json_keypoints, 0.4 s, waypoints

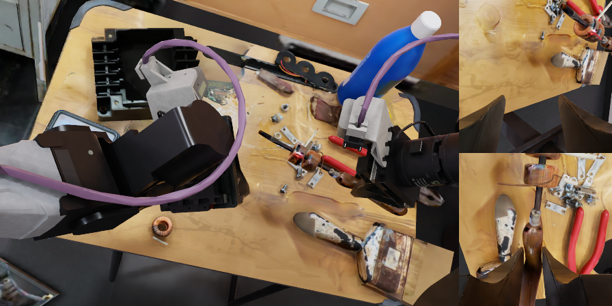R 271 -283 108, 7 50 -86, 99 -14 1, 19. L 216 -94 118, 54 -53 -66, 6 -76 65, 56. Camera -1 2 698, 41 -15 -90, 17 -96 24
{"right": {"points": [262.1, -342.9, 211.5, 251.7, -280.2, 107.8, 290.4, -285.6, 108.0]}, "left": {"points": [152.1, -30.5, 197.1, 218.6, -122.6, 142.6, 214.3, -64.5, 92.9]}}

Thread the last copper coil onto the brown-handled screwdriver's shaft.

{"right": {"points": [262.1, -342.8, 211.5, 261.2, -281.5, 107.8, 281.0, -284.3, 108.0]}, "left": {"points": [113.7, -14.5, 178.2, 187.5, -89.9, 109.2, 194.4, -18.1, 81.4]}}
